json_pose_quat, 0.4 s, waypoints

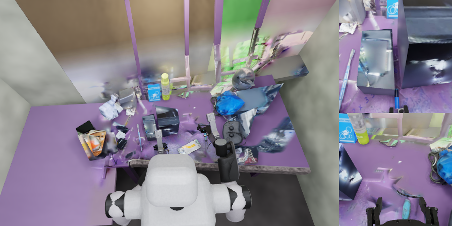R 462 -215 161, 79 13 -59, 16 -99 1, 70. L 406 76 32, 70 8 -71, 12 -99 0, 19. Camera -90 19 1284, 50 -1 -86, -5 -100 -2
{"right": {"position": [0.462, -0.215, 0.161], "rotation": [0.034, -0.890, -0.074, -0.449], "gripper": 0.070}, "left": {"position": [0.406, 0.076, 0.032], "rotation": [0.022, -0.923, -0.054, -0.380], "gripper": 0.019}}

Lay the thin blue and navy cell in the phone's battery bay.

{"left": {"position": [0.428, 0.079, 0.016], "rotation": [0.023, -0.923, -0.054, -0.380], "gripper": 0.022}}
